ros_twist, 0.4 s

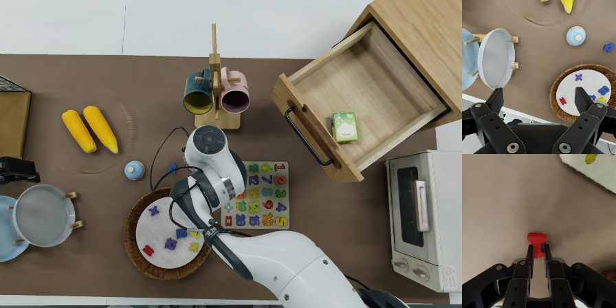R 552 110 15, -11 24 -97, -90 -43 0, 16. L 489 418 355, -10 1 -100, 35 -94 -4, 87. Camera 481 -15 859, 15 0 -99, 1 -100 0

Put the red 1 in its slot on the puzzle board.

right_twist: {linear: {x: -0.001, y: 0.000, z: 0.019}, angular: {x: 0.00, y: 0.00, z: 0.00}}
right_gripper: {position: 0.000}
left_twist: {linear: {x: 0.000, y: 0.000, z: 0.000}, angular: {x: 0.00, y: 0.00, z: 0.00}}
left_gripper: {position: 0.088}
